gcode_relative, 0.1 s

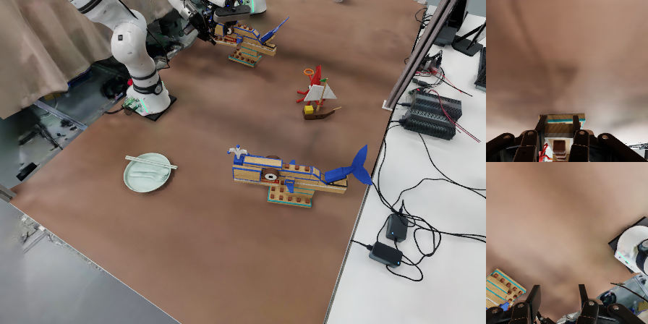R 283 -349 356, -30 11 -95, -61 -79 10, 48. L 1 17 49, 77 1 -63, 1 100 4, 32. Camera 838 -1160 901, -28 50 -82, 88 48 -1

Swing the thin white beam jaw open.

T1 G91 G1 X0.0 Y0.0 Z0.0 A0.0 B0.0 C0.0 S48.0
T2 G91 G1 X0.9 Y0.0 Z-2.0 A-0.1 B-0.8 C0.0 S0.3
